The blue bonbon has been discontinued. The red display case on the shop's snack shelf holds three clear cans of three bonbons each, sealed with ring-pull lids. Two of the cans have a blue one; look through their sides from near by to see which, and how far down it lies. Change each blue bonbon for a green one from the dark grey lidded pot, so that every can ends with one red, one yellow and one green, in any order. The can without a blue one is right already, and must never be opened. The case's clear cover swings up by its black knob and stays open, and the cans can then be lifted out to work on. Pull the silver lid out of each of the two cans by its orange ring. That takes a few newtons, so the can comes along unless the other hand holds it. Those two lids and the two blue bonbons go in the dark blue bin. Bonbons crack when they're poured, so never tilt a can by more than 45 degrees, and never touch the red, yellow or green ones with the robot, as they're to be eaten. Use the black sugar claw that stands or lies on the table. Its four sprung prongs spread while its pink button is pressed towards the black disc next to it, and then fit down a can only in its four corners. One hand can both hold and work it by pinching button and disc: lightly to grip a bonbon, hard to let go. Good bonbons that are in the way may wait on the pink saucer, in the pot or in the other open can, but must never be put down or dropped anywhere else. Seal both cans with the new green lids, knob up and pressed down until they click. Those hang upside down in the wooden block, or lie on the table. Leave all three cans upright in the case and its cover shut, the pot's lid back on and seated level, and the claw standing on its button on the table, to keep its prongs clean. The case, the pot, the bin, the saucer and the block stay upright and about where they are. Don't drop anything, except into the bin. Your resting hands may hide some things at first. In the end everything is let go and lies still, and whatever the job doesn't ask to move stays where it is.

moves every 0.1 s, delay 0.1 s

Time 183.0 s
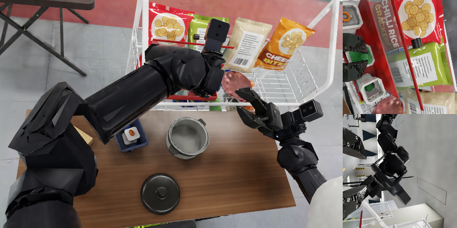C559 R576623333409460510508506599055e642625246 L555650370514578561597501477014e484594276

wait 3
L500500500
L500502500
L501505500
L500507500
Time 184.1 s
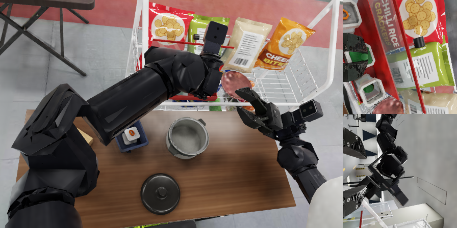C559 R576623333409460510508506599055e642625246 L555653370514577562597501477014e485594276

L500510498e498496502
L498510499
L498506499
L497506498
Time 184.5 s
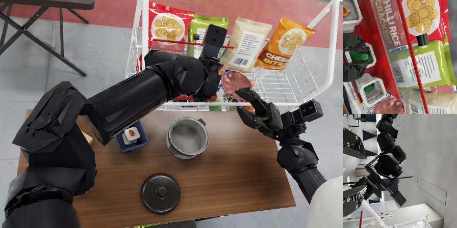C559 R576623333409460510508506599055e642625246 L556655371514577562597500477014e484593276

L497506498
L498506498
L498506498
L497506497
L497506497
L497506497
L497506497
L497506497
L497506497
L498505498
L498505498
L498506498
R507503499500500500481 L498506498499499501540
R513506499500500500481 L498505497499499501540
R511505500500500500484 L497493489499500500537
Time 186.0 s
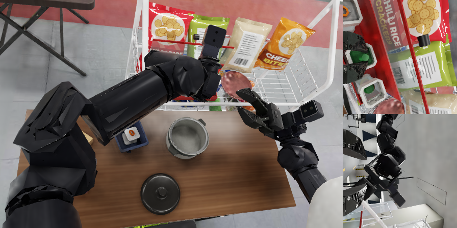C559 R577623333409459510508506599048e643625246 L556656371514577562598501478027e484594276

R504502501500500500493 L496480481499500500520
L487477479501500499508
L480479480
L482491488
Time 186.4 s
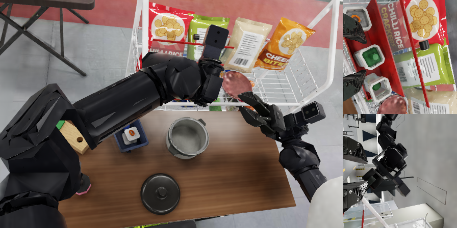C559 R579624333409460510508506599037e643625246 L552649363514577562597501478055e477594273

L482492490502501499500
L476491486503502499500
L467491484
L468491484502500499500
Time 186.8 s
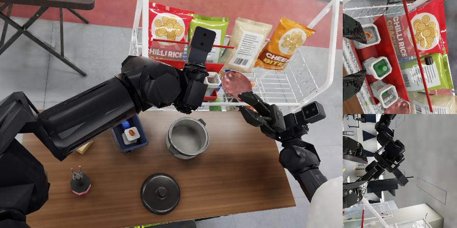C559 R579624333409460510508506599037e643625246 L543646358515576564597501476055e466595268

L469491484503501499500
L468493484503501499500
L467493484503501499500
L468494484
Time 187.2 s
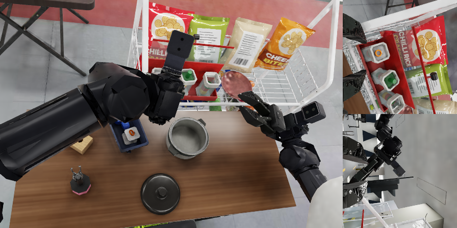C559 R579624333409460510508506599037e643625246 L530644351517573566597501475055e453594259

L467495484502500499500
L468496484503501499500
L466498483503501499500
Re505497500 L467499483503500499500e477494464
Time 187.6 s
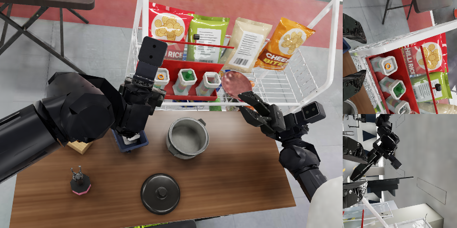C559 R579624333409460510508506599037e643625246 L518643345519571568596500473055e442591247

Re505497501 L467500484503500499500e479493464
L468502483
L466504483502500500500
L467503483503501500500
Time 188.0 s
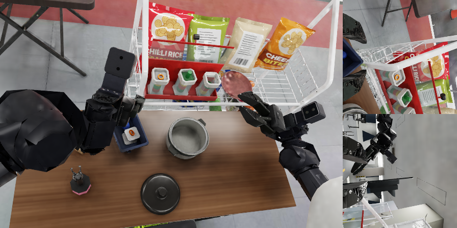C559 R579624332409459509508506600037e644624246 L505643338521568570596499472055e433587233

L468506482503501500500
L467507483
L468509482502501500500
L469510482502501499500
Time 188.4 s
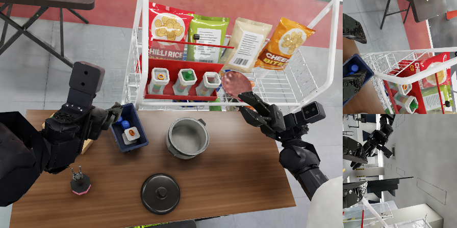C559 R579624333409459510508506600037e644624246 L493645333522566572596500471055e427579221

L469514481502501500500
L469514481
L469516481501500500500
L469515483502500499500
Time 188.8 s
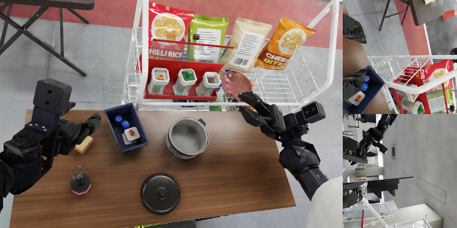C559 R579624333409460510508506599037e644624246 L480649326524562575595500469055e424569211

L469518482
L468518482501501500500
L470517482
L471518483501500500500
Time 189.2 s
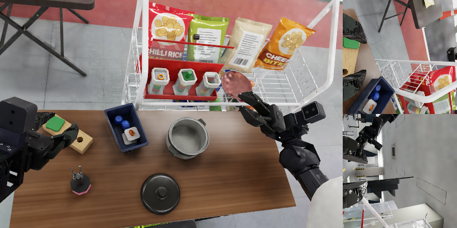C559 R579624333409460510508506599037e644624246 L470654320526559576595499468055e424564206

L482512489
L485512493
L487510496501501500500
L486512496
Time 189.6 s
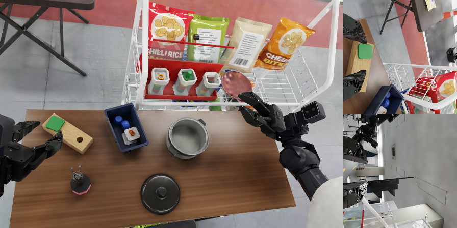C559 R579624333409460510508506599037e644624246 L460660315526558577595500468055e424563205

L491510497501500500500
L497507502
L501507505
L503506506
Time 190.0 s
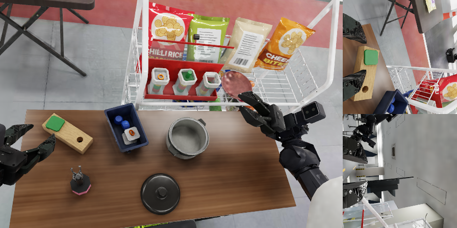C559 R579624333409460510508506599037e644624246 L456663315526558577595501468055e424564205

L502504507
L501502508
L501502509
L501501508
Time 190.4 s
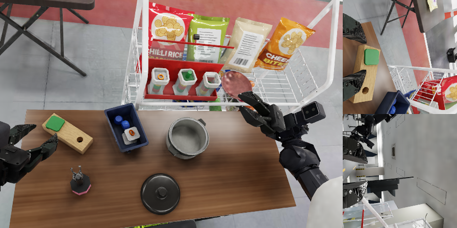C559 R579624333409460510508506599037e644624246 L457666316526558577595500468055e424568206

Re505498500 L501499505
Re505498500 L500497504
L501497503
L501497503
